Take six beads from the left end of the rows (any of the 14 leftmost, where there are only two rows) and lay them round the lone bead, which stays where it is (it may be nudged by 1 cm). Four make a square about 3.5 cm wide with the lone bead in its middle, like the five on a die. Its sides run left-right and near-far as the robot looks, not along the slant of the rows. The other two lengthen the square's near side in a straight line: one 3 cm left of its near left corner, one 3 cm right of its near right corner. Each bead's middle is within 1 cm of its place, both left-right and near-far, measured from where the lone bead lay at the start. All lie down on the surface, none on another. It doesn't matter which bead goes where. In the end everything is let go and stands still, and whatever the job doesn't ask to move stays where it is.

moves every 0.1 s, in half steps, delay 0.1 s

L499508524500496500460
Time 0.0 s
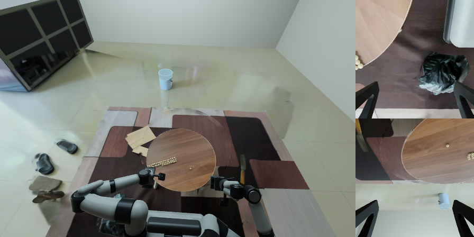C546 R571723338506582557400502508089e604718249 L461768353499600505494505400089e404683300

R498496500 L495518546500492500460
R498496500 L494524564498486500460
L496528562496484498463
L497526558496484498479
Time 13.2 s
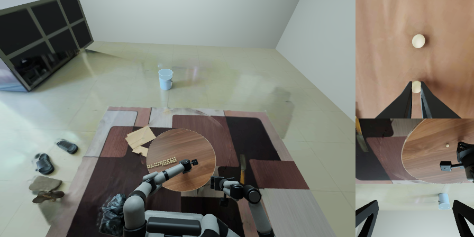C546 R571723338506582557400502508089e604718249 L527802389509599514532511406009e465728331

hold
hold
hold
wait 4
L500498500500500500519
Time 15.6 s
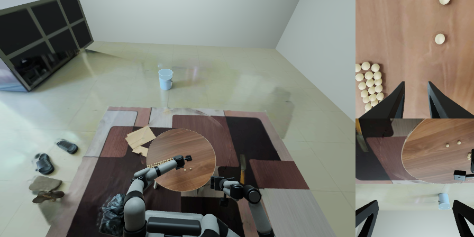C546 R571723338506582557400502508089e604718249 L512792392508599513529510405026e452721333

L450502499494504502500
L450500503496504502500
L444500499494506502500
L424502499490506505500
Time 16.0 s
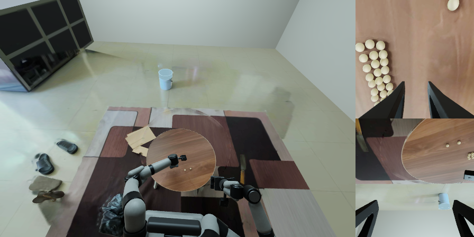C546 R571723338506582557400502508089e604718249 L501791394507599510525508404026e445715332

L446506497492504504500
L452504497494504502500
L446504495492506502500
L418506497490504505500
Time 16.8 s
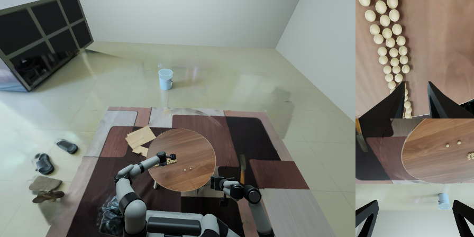C546 R571723338506582557400502508089e604718249 L479791396504600504518503402026e433708330

L424506499492502504500
L436508500494502504500
L450508499496502504500
L470506496
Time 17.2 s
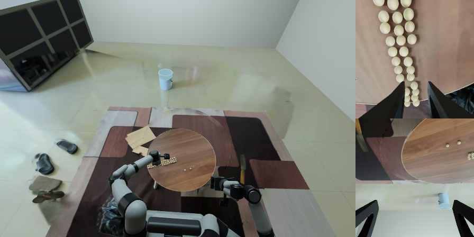C546 R571723338506582557400502508089e604718249 L467792397502600501516501401026e428705327

L476510495
L478514495
L472516496
L474516496496500502500
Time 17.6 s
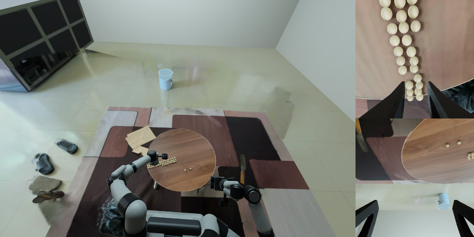C546 R571723338506582557400502508089e604718249 L463793397502600501515501401026e427704327

L486516495
L494516494
L500516492
L500516494
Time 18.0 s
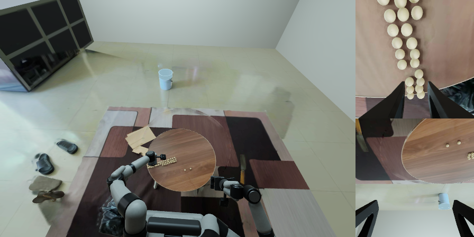C546 R571723338506582557400502508089e604718249 L460795397500600500515500401026e427705326

L502516496
L500512498
L500508498
hold
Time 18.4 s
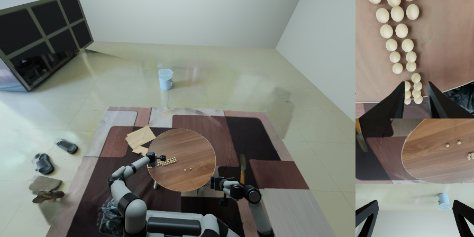C546 R571723338506582557400502508089e604718249 L460798396500600499515499401026e427706326

hold
hold
L500506500500500500491
L500510498500500500491
L500514498500500500494
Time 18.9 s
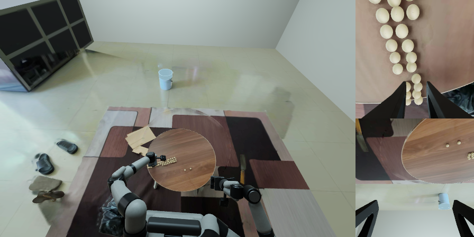C546 R571723338506582557400502508089e604718249 L460798396500600499515499401020e427707326

L500514500
L500514500
L500512500
L500512500
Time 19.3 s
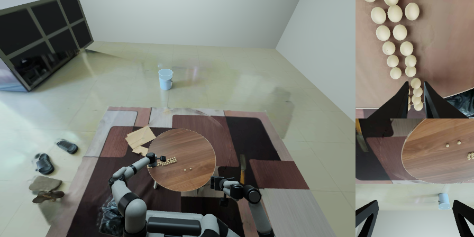C546 R571723338506582557400502508089e604718249 L460801396500600499515499401018e428708326

L500514500
L500510500
L500506500
hold
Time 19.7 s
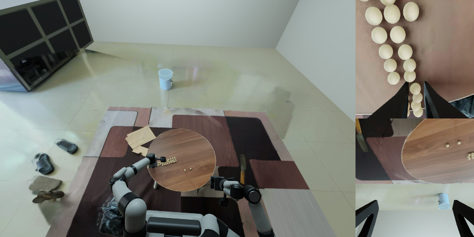C546 R571723338506582557400502508089e604718249 L460803396500600499515499401018e428710326

hold
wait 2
L500500500500500500489
L500500500500500500489
hold
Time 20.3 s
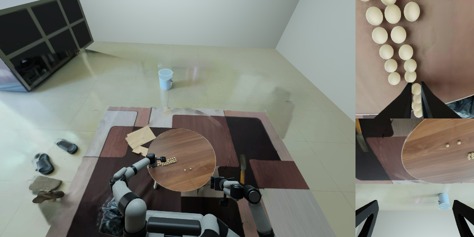C546 R571723338506582557400502508089e604718249 L460803396500600499515499401010e428709326

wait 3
L500478500
L500456500
L500462498
L498482496
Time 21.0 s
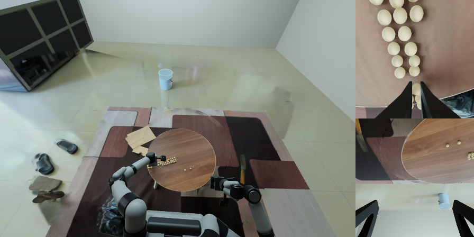C546 R571723338506582557400502508089e604718249 L460798398500600502515502401009e427708326

L499504486
L503506484
L501506486
L503506486
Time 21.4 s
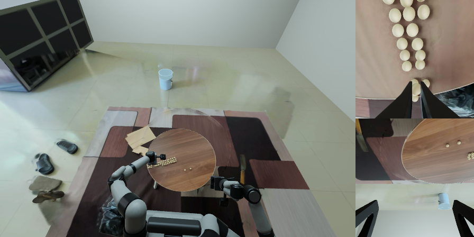C546 R571723338506582557400502508089e604718249 L460797398500600502515502401009e427706326

L501502490
L502502494
hold
hold
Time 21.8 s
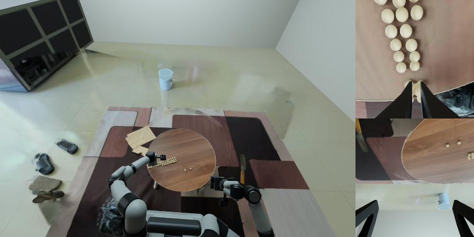C546 R571723338506582557400502508089e604718249 L460797397500600501515500401009e427706326

hold
L516484499500504500500
L530468500502506500500
L556466505504510498500
L569472510506512498500
L568486504504512498500
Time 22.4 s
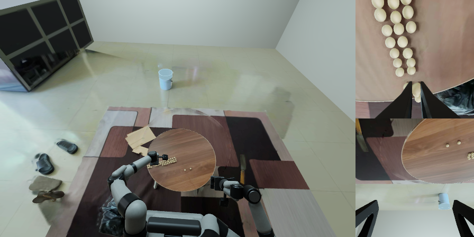C546 R571723338506582557400502508089e604718249 L466793397501600501512501401009e428705327

L572492504506514498500
L570496506506514500500
L577496507508516500500
L583494509510518499500
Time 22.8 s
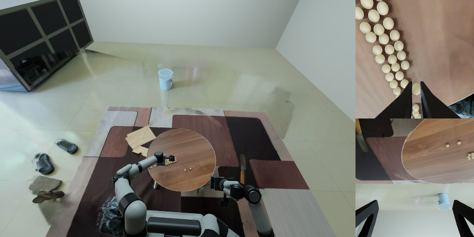C546 R571723338506582557400502508089e604718249 L480793395503600502503502400009e433706330

L577494511510518499500
L573494514510518499500
L573494514510518499500
L577494511510520499500
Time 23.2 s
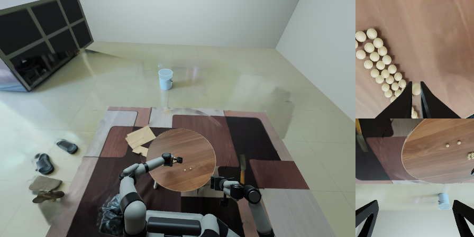C546 R571723338506582557400502508089e604718249 L495793395504600505491505400009e441708332

L579494511510520497500
L579494511510518497500
L579496509510518499500
L579496507510518499500
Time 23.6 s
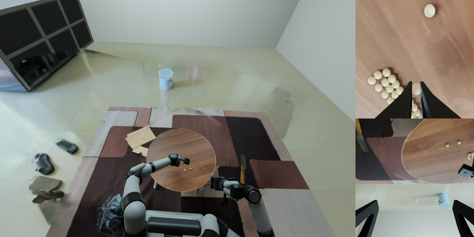C546 R571723338506582557400502508089e604718249 L510792396506599509480510402009e449709335

L581496507508516498500
L579498509508516498500
L571502508506514498500
L564508506506510498500
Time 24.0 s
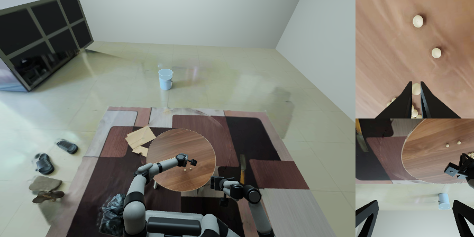C546 R571723338506582557400502508089e604718249 L524792397508599512470513406009e459711336

L555512507506508498500
L546512503504508498500
L531514508506504498500
L517516511506502498500
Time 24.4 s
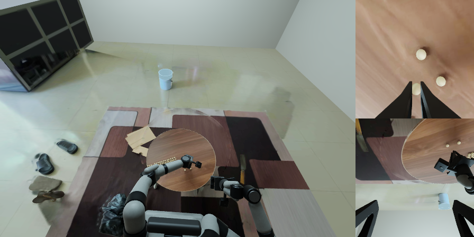C546 R571723338506582557400502508089e604718249 L533796396508599512465514407009e467713336

L511518509
L507514510
L509502510
L507500510
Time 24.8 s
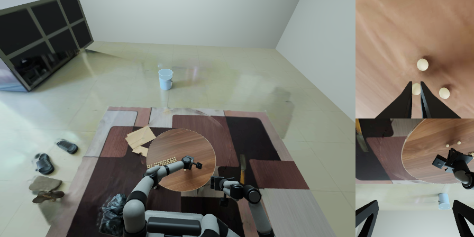C546 R571723338506582557400502508089e604718249 L534800396509599512465515408009e469715335

L505502512
L503508512
L505508510
L505506510
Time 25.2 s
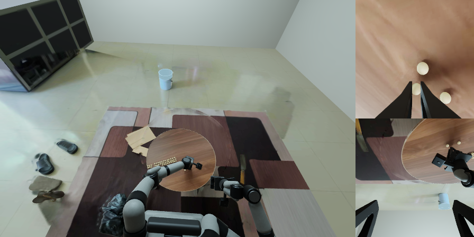C546 R571723338506582557400502508089e604718249 L534802396509599512465515408009e470716335

L507500510
L505496510
L505494512
L503496512
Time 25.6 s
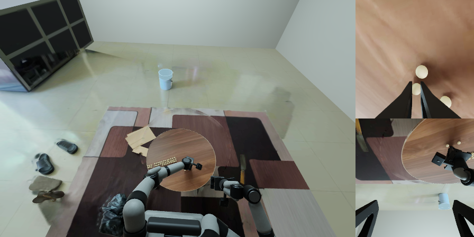C546 R571723338506582557400502508089e604718249 L535803396509599512465515408009e471717334

L505494512
L503494510
L502496506
L502498504
L502498504
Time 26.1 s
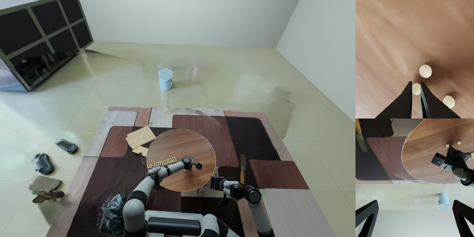C546 R571723338506582557400502508089e604718249 L535803397509599514465516408009e471717334

hold
hold
hold
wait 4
L500500500500500500519
